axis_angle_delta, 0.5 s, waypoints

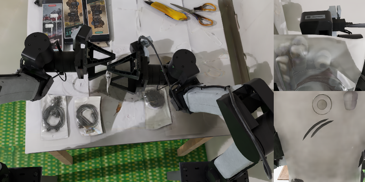R 262 -4 183, 0 100 0, -1 0 -100, 97. L 302 4 176, 0 -100 -2, -1 -2 100, 72. Camera 2 -5 849, 31 -9 -95, -3 -100 8

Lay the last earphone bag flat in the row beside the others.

right position: 0.1 -10.2 0.6; rotation: -0.99 -0.09 -0.11 18.2; gripper: 9.7
left position: -3.4 0.8 -3.0; rotation: 1.00 0.03 0.05 25.9; gripper: 6.7
